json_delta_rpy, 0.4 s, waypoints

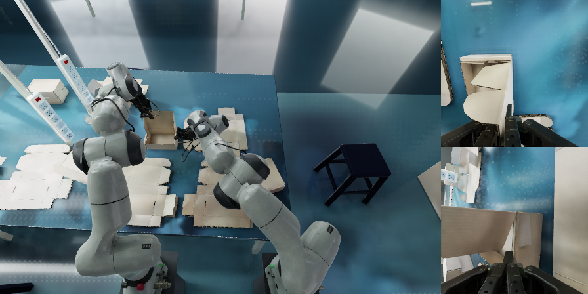R 678 246 66, 13 79 -60, 8 -61 -79, 0. L 744 379 167, 2 -25 -97, 100 0 2, 3. Camera -138 -7 1170, 56 0 -83, 1 -100 1

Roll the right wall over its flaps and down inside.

{"right": {"position": {"x": 1.9, "y": -2.6, "z": -2.4}, "rotation": {"roll": -0.5, "pitch": -0.4, "yaw": -0.1}}, "left": {"position": {"x": 6.9, "y": 0.2, "z": -1.0}, "rotation": {"roll": 0.1, "pitch": -0.2, "yaw": 0.3}, "grip": 0.00}}
